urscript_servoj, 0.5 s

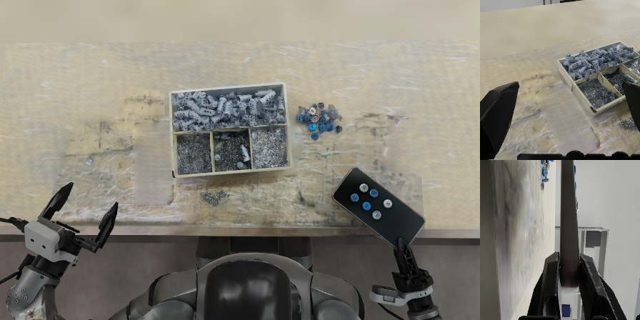R joints 63 -37 -42 3 -74 -63 -64, 79 -302 60, 96 28 -2, 2 1 100, 13. L joints 52 65 115 -22 -87 71 -48, 164 277 227, 88 -37 -29, -38 -93 3, 82. Camera 151 4 860, 13 3 -99, 1 -100 -3
servoj([1.1078, -0.6439, -0.7389, 0.0480, -1.2861, -1.0909, -1.1217]) # right
rq_move(214) # right
servoj([0.9066, 1.1383, 2.0090, -0.3800, -1.5137, 1.2376, -0.8321]) # left
rq_move(0) # left

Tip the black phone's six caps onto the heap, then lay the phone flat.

servoj([1.0993, -0.6404, -0.7388, 0.0402, -1.2600, -1.0859, -1.0999]) # right
rq_move(255) # right
